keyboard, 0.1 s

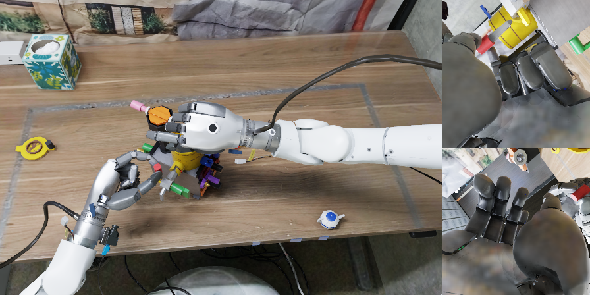R -118 615 421, -82 57 -10, -57 -82 0, 40, tips -71 138 237, -72 190 235, -92 134 186, -105 129 163, -107 127 139. L -136 684 391, 94 18 30, -31 2 95, 12, tips -67 150 216, -67 174 217, -36 153 135, -15 153 131, 1 157 123. Camera 876, 0 84 55, 100 0 0

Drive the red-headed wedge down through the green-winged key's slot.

R> z2 L> d1 x12
